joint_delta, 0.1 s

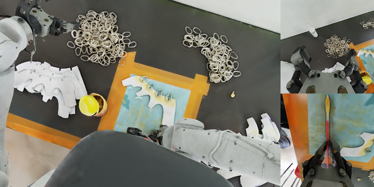R joints -3 -65 -37 -108 -33 -7 40, 231 -23 10, -8 30 -95, 97 26 0, 5. L joints 88 -74 -112 -116 58 -25 -65, 453 362 208, 77 -18 -61, -24 -97 -2, 120. Camera 181 7 1038, 16 7 -98, 38 -92 0

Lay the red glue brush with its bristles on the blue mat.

R500500500500501500500495 L500500500500500500500496
